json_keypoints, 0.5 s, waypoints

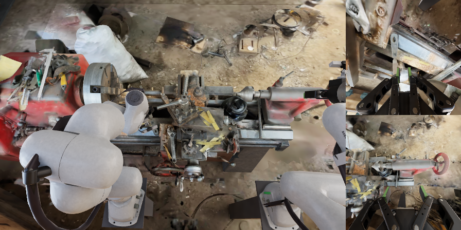R 353 -436 404, 51 -1 -86, 1 -100 2, 88. L 382 319 109, 22 6 -97, -49 87 -6, 27. Camera -117 126 1129, 45 3 -89, 3 -100 -2
{"right": {"points": [291.8, -434.7, 507.9, 352.1, -382.1, 403.5, 352.9, -489.7, 405.2]}, "left": {"points": [355.1, 311.4, 226.0, 370.6, 339.2, 107.9, 393.5, 298.7, 110.6]}}

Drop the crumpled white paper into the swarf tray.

{"left": {"points": [407.1, 291.6, 190.0, 434.1, 294.6, 72.7, 441.9, 276.4, 75.8]}}
